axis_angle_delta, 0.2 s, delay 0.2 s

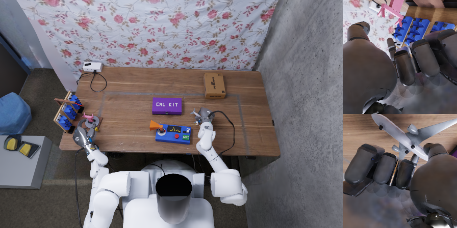R 539 -192 73, 23 18 -96, -78 62 -7, 14, tips -53 -152 226, -54 -174 228, -21 -142 134, -1 -145 130, 17 -145 120. L 438 502 147, 81 -5 -58, 20 96 19, 41, tips -80 142 216, -79 195 217, -35 150 115, -16 152 116, 7 158 114. Camera -142 16 1306, 49 -2 -87, 0 -100 2

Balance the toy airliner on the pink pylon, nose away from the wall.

right position: 0.8 1.5 1.9; rotation: 0.82 0.53 0.21 8.7; gripper: 0.0; thumb: 0.0 0.0 0.0; middle: 0.0 0.0 0.0; ring: 0.0 0.0 0.0; little: 0.0 0.0 0.0
left position: -0.9 -3.7 3.7; rotation: 0.93 0.11 -0.34 9.6; gripper: 4.4; thumb: 0.0 0.0 0.0; index: 0.0 -0.1 0.0; little: 0.0 0.0 0.0
